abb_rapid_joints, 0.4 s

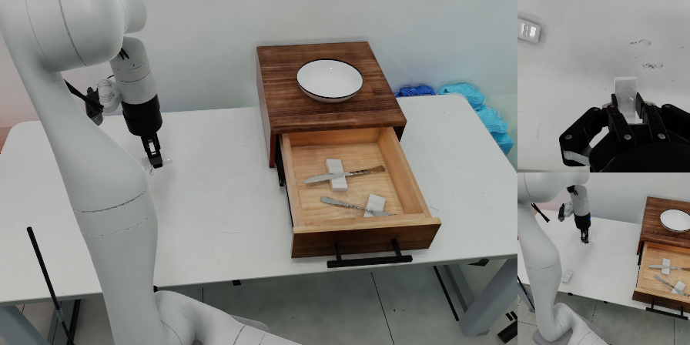R joints 77 74 242 89 177 -63 -261, 406 392 116, 8 1 -100, 77 64 7, 30. Camera -194 -88 858, 64 23 -73, 35 -94 0
MoveAbsJ [76.8,73.8,241.9,89.3,177.1,-63.0,-260.9], vmax, fine, tool0;
g_MoveTo 29.8;

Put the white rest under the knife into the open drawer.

MoveAbsJ [75.6,84.4,259.8,86.4,178.6,-68.1,-270.8], vmax, fine, tool0;
g_MoveTo 0.0;
